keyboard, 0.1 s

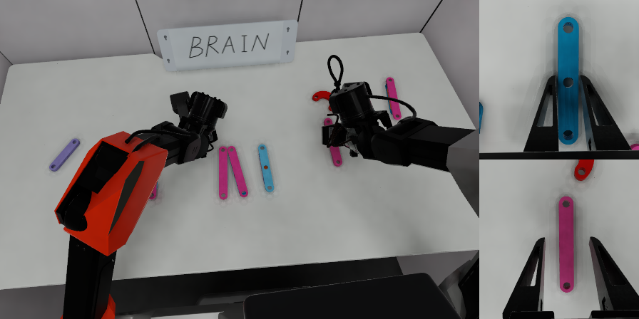R 231 646 361, -6 79 61, 99 -1 10, 41. L -123 701 378, -17 78 61, 96 0 27, 21. Camera 712, 0 91 40, 100 0 0

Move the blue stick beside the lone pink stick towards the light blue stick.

R> r2 L> r4 w2 i1 x11
